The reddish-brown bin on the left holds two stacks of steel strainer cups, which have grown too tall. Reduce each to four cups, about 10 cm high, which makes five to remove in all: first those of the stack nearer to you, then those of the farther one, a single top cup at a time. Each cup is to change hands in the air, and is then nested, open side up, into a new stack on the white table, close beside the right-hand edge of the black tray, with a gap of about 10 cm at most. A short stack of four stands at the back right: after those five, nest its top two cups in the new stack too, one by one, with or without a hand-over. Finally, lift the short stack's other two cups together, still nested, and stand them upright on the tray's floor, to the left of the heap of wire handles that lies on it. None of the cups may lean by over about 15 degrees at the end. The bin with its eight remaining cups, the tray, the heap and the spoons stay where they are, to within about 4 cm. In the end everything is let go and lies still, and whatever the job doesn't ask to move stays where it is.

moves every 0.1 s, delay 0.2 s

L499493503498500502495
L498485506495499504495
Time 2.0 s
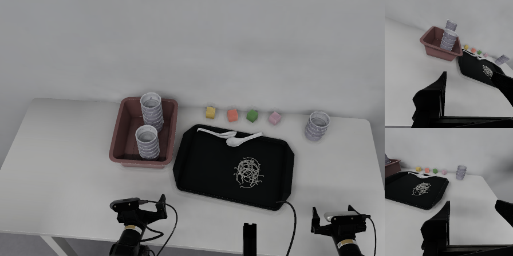C554 R607770372502537593599489502100 L466770381517539590595469495099

L496471514491499507486
L495461521488499509488
L494460533485499511483
L492463541483499512488
L491474544484499511483
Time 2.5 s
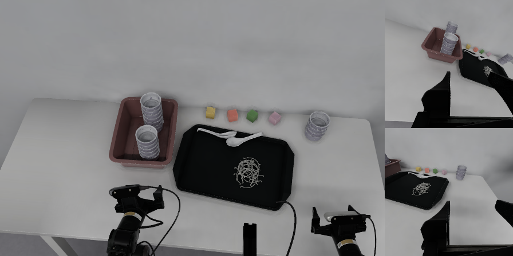C554 R607770372502537593599489502100 L465760385514549586597475499082

L491483543486500509488
L492490538487500507494
L492495539488500506490
L492498540488500505490
L491501539489500505495
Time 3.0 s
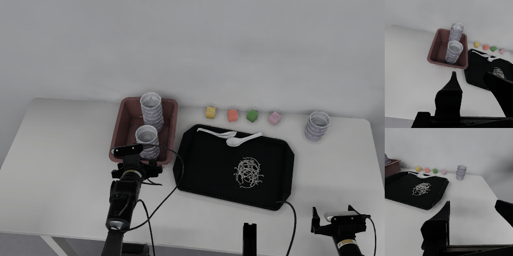C554 R607770372502537593599489502100 L462749402505566575599488504060

L489505539489501505490
L488509540489501505490
L488511538490501504495
L488513536490501504491
L489515533491501503491
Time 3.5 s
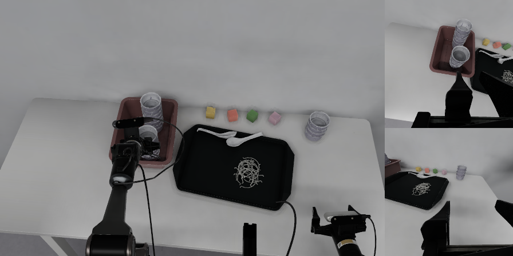C554 R607770372502537593599489502100 L459751419500578563600495505044

L489515529492501503495
L491514523493500502500
L492511519494500502494
L493510515495500501494
L493509512496501501500
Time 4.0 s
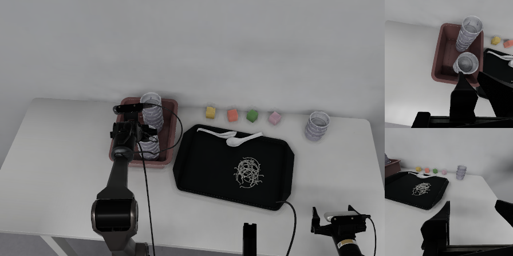C554 R607770372502537593599489502100 L455756432498584555600499505035

L494508509496501501500
L495507508497501501500
L496507508497500501500
L496507508
L496507508497500501500
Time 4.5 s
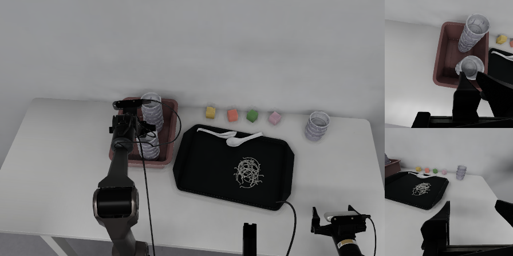C554 R607770372502537593599489502100 L453758437497586551600501504031

L496505505
L497504502
L497502501
L497502501
L498502501
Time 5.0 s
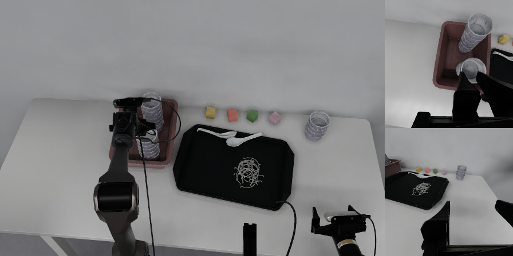C554 R607770372502537593599489502100 L453759439497587550600501504031

L498503500
L498502500
L498501500
hold
hold
hold
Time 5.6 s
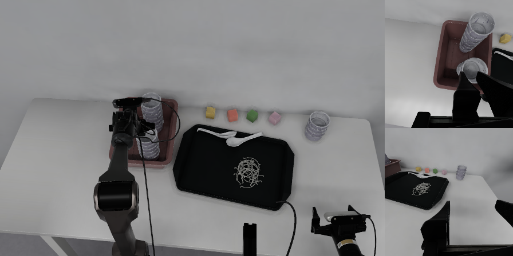C554 R607770372502537593599489502100 L452760439496587549600502504031

hold
L499506502
L498512504
L498518507500499500500
L498521508
L498521507
L498520506
L498518505
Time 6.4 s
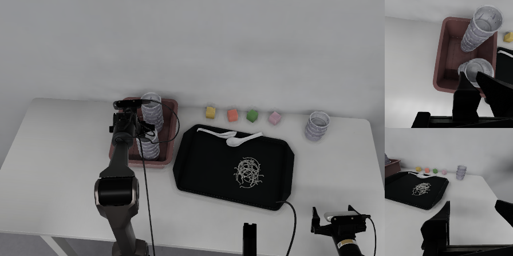C554 R607770372502537593599489502100 L451765441496588547600502504031

L499517505
L500511503
L500506502
L501502501
hold
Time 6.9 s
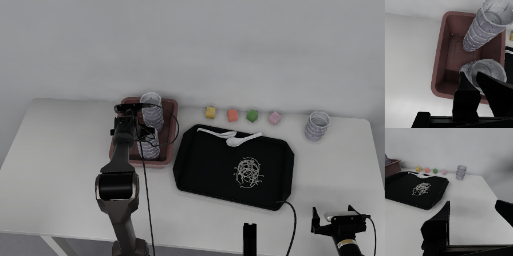C554 R607770372502537593599489502100 L451771442496588547600502504031

L501502500501499499489
L501502500501499499489
L500501500501499499495
hold
hold
